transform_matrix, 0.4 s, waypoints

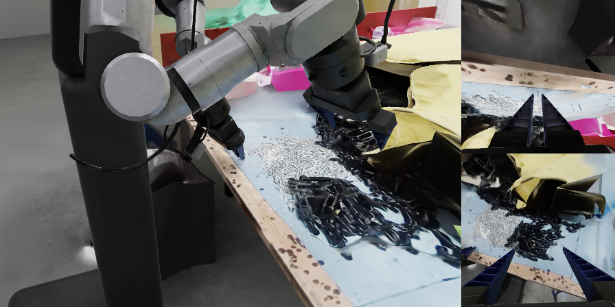R 349 -306 216, 56 17 -81, 28 -96 0, 103. L 262 20 13, 43 8 -90, -19 98 0, 18. Camera -117 -840 556, 33 80 -50, 93 -38 0
right matrix: 0.782 0.282 0.556 0.349 0.228 -0.959 0.166 -0.306 0.581 -0.003 -0.814 0.216; gripper: 0.103
left matrix: -0.883 -0.194 0.427 0.262 -0.176 0.981 0.082 0.020 -0.435 -0.003 -0.900 0.013; gripper: 0.018

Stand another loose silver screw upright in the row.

left matrix: -0.883 -0.193 0.427 0.264 -0.177 0.981 0.079 0.021 -0.434 -0.005 -0.901 0.012; gripper: 0.010
